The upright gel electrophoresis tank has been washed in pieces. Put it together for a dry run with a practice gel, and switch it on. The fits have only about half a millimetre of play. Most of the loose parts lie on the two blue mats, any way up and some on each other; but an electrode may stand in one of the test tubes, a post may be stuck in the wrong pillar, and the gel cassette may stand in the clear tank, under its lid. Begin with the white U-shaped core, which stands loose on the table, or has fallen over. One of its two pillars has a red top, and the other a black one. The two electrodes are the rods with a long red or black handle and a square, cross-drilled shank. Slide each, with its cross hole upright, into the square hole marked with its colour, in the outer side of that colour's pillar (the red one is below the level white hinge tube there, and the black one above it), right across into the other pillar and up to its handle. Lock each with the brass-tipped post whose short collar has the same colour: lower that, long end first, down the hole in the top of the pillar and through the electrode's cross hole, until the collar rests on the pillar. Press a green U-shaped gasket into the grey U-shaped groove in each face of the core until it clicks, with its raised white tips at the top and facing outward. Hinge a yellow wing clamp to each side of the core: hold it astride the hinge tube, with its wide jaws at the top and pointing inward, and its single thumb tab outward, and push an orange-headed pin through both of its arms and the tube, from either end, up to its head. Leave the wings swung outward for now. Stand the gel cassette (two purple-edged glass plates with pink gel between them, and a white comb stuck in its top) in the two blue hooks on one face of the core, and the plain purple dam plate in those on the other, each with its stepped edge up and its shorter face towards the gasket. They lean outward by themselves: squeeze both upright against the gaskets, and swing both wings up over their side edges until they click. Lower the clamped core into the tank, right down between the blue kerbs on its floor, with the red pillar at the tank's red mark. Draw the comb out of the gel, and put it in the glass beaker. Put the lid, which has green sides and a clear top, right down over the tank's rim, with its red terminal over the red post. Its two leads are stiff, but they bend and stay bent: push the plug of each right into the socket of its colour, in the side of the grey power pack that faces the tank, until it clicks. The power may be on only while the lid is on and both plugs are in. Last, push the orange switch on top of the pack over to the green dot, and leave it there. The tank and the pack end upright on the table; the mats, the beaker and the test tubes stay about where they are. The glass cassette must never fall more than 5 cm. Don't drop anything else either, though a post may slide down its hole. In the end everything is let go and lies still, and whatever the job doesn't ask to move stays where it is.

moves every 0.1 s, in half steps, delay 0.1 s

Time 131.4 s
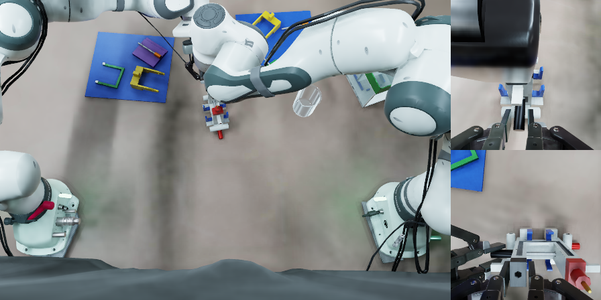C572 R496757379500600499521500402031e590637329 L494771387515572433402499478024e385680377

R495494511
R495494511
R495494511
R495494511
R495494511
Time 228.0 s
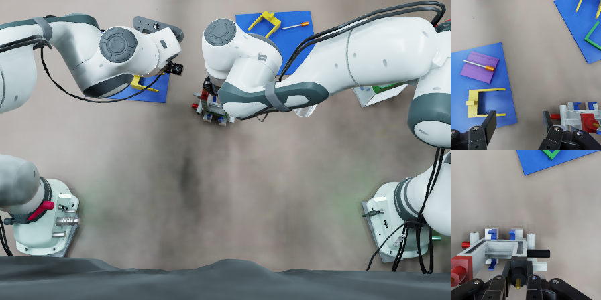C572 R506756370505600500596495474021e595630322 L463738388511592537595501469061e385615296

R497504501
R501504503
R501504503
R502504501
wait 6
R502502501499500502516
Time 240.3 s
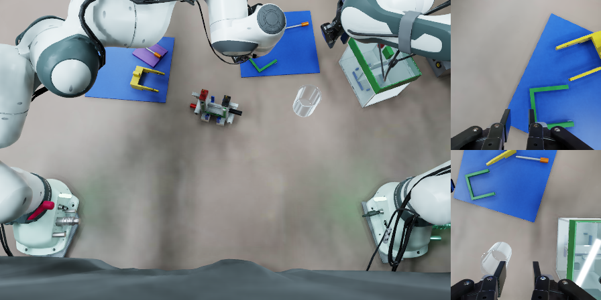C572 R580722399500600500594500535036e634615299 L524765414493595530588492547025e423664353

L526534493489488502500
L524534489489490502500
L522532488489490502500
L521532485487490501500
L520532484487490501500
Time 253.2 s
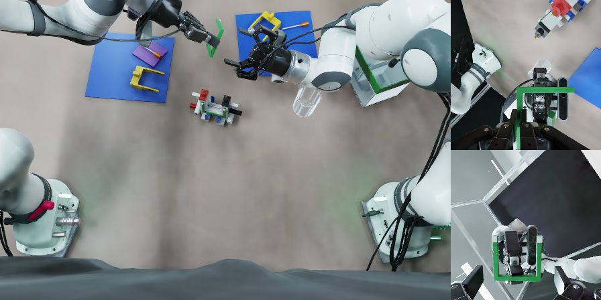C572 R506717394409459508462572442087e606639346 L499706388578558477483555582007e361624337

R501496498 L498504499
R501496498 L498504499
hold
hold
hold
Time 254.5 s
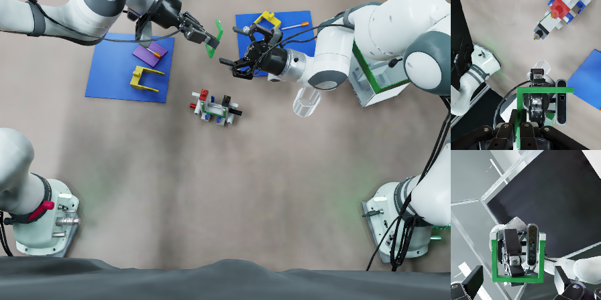C572 R502714393409459508463573443087e606637344 L498707388578559477483555582007e361624337

R469488515
R474490514
R476492515
R474490514
R473490516
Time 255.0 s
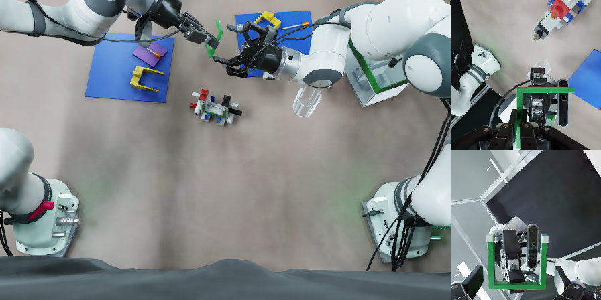C572 R498712393409459507463573443087e605637343 L498707388578559477483555582007e361624337

R474492514
R480494513
R485496512
R489498514
R489498514
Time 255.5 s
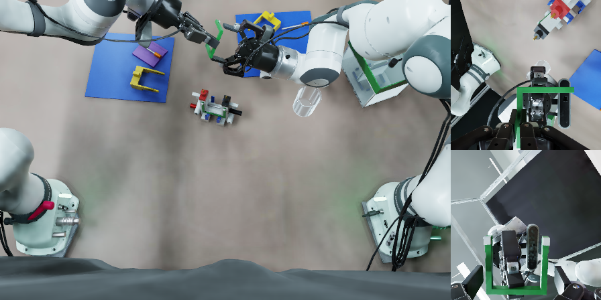C572 R496711394409459507463573443087e605637343 L498707388578559477483555582007e361624337

R491498511
R493500507
R495504504
R498506503
R499506502
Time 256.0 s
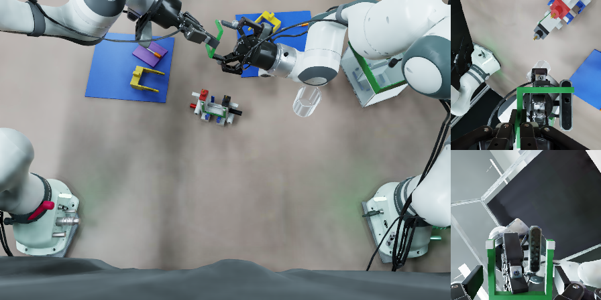C572 R495710395409459508462573442087e604637343 L498707388578559477483555582007e361624337

R499506502
R499506502
hold
hold
hold
R501496498
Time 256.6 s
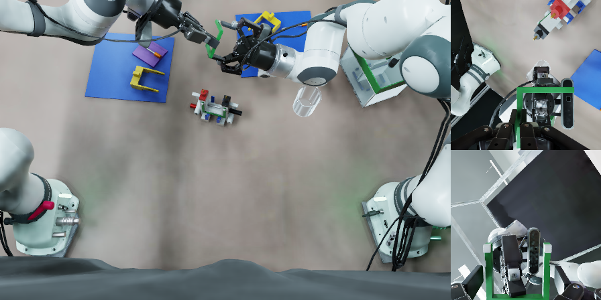C572 R495711396409459508462572442087e604638344 L498707388578559477483555582007e361624337

R501496498
R501496498
R502496497
R504498498
R504498498
R503498499
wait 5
R503500499500500500460
R503500499500500500460
R503500499500500500460
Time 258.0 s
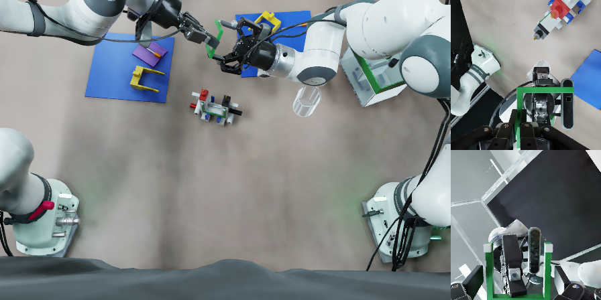C572 R495711396409459508462572442082e604638344 L498707388578559477483555582007e361624337

R501500498500500500460
R501500498500500500460
R501500498500500500460
hold
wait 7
L500500500498500499514
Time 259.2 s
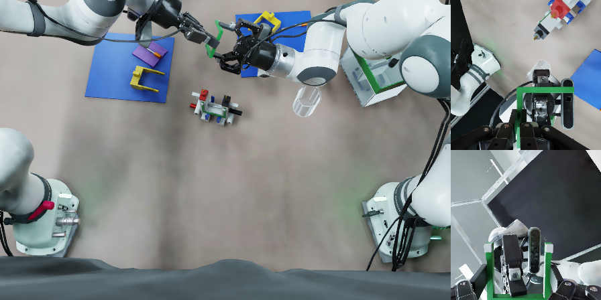C572 R495711395409459508462572442077e604638344 L498707388578559477483555582007e361624337

L500500500498500499512
L500500500498500499512
hold
hold
hold
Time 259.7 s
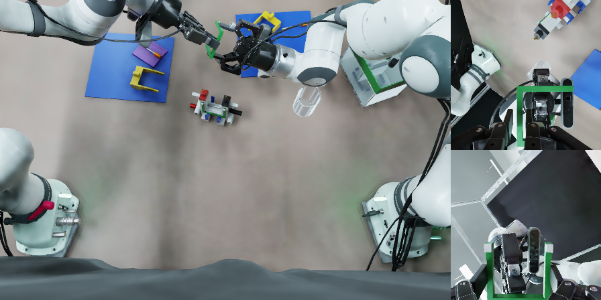C572 R495711395409459508462572442077e604638344 L498706388578559477483555582019e361624337

hold
hold
hold
hold
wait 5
R521500501506496487490 L500500500502500501519
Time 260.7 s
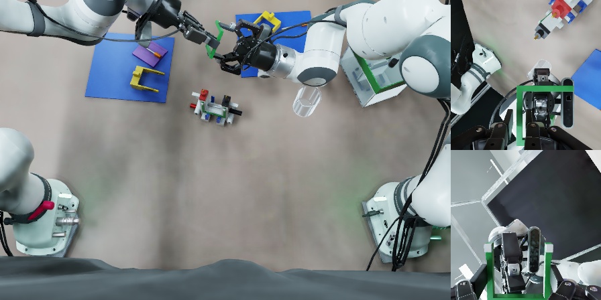C572 R495711395409459508462572442077e604638343 L498706388578558477483556581019e360624337

R541504503513490473490 L500500500502500501519
R559508500519484460490 L500500500502500501518
R574508500520482454490 L500500500502500501505
R579504496520482451490 L500500500
R579506492518482450490 L500502500
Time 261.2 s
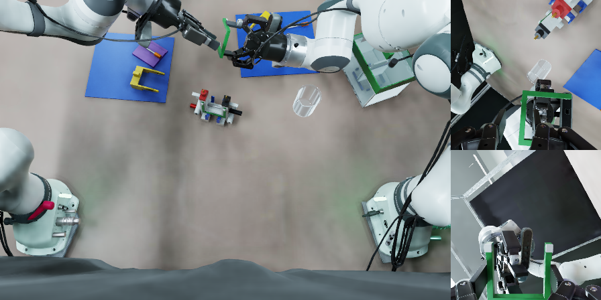C572 R502712397404473499478583449077e609633340 L498706388578558477483556581038e360624337

R577510488518482450490 L500500500
R574512488518482450490 L500502500
R573514490517484452490 L477484506
R571514493516486453490 L454466513
R555512493511490464490 L450464515
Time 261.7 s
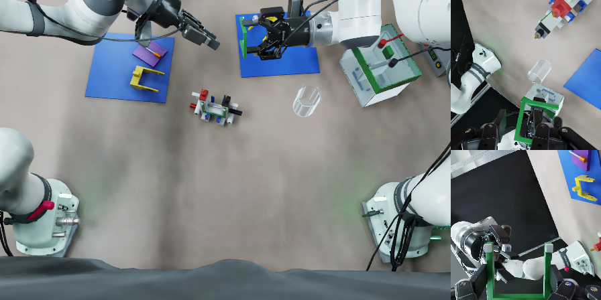C572 R515713397401503487508592461077e618624330 L498705388578558477483556581038e360624337

R558514495512488463490 L443476511506510506500
R563518495513486458490 L446494506512518510500
R572520499516486453490 L462516497524530515500
R576512504519486453490 L476528494531536515500
R577506507519486453490 L487534494535542516500
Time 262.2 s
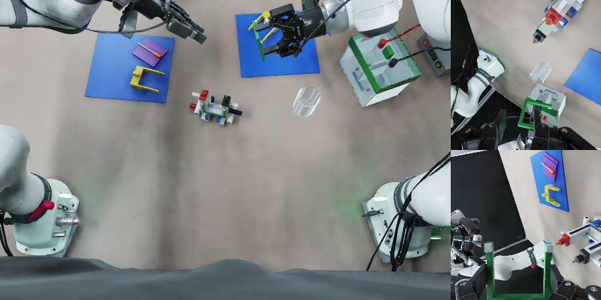C572 R526716396406528480533590473077e623620323 L490701389576559474490551585038e356623333

R576506508520486451490 L492540497537544517500
R554504509514492464490 L496542500537544517500
R531502511507496478490 L496540502537544517500
R515504510503500488490 L496538502537544517500
R511510509499500490490 L493538503535546516500
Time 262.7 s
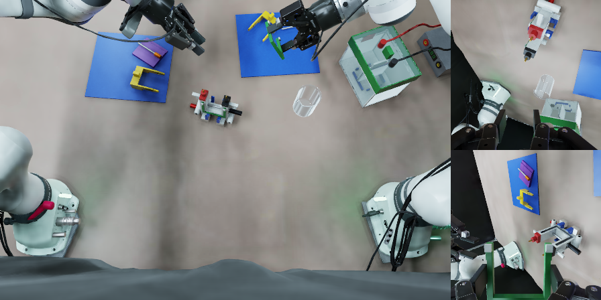C572 R536716396416549477552584485077e627618316 L490708385565569468511534593038e360623335

R509512508498502492490 L491536503536546514500
R509512508498502492490 L490536505536546514500
R506508509499502494490 L490536505535546513500
R503506507 L488536504533548515500
R500502504 L488536504533548515500
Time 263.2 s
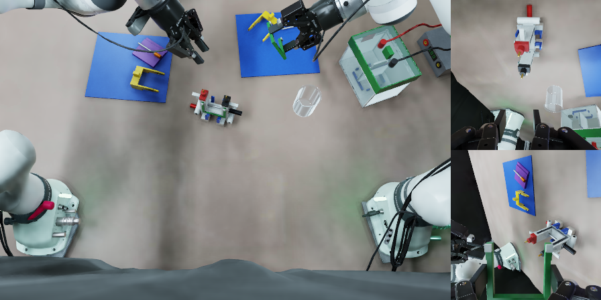C572 R537717396417551478555582485077e627618316 L490715383553578466536516592038e366624337

R496500502 L488534504532548513500
R496500502 L488534504533548512500
R496500502 L488534504533548512500
L487534506531550511500
L487534506530550512500
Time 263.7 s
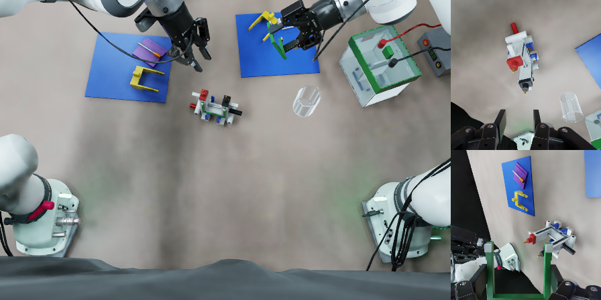C572 R537717396417552478555582485077e627618316 L490721381540586467560502580038e370625339

L487532506528550511500
L490532505528550511500
L491532503528550511500
L491534503527550510500
L491534503527550510500
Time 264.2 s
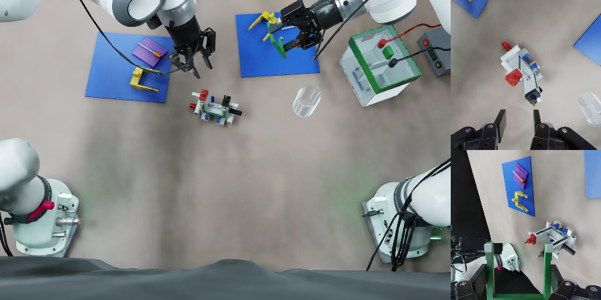C572 R537717397417552478555582485077e627618316 L490727379527592473581494558038e375625340

L491534506526550512500
L490536505524550511500
L492536505524552511500
L492536505524552511500
L492538505522552510500
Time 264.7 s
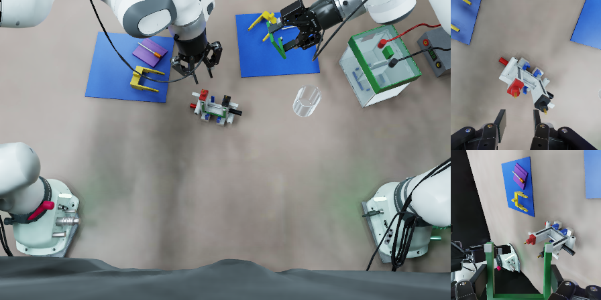C572 R537717397417552478555582485077e627618316 L490733377516597481595491529038e379626340

L492540502522552510500
L493542500521552511500
L493544500520548510500
L493540500518544509500
L494536501516538508500
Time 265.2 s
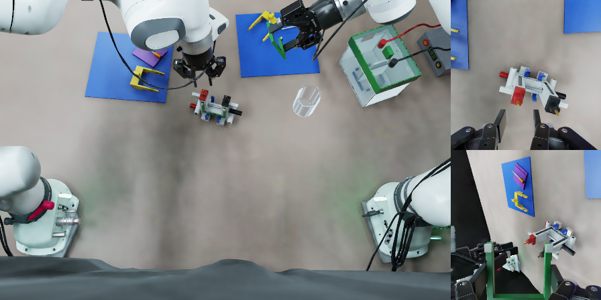C572 R537717397417552478555582485077e627618316 L489738376506599490600493498038e382626340

L495534504515534507500
L497532505515534507500
L498532506513532506500
L498530506511528505500
L499524509508520503500
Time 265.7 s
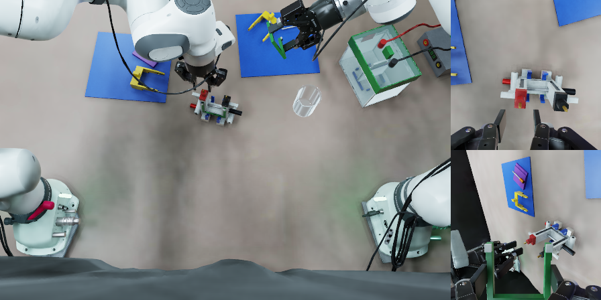C572 R537717397417552478555582485077e627618316 L489741374501600497598498478038e384626340

L498520511506512502500
L500516512504508500500
L499516513504506500500
L500514512504506500500
L500514512504506500500
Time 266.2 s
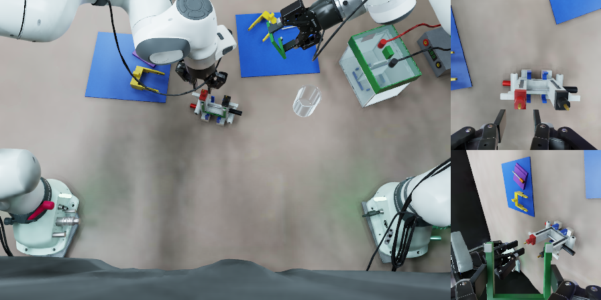C572 R537717397417552478555582485077e627618316 L489742374500600499596499474038e385627340

L500514507
L501510503
L502506501
hold
hold
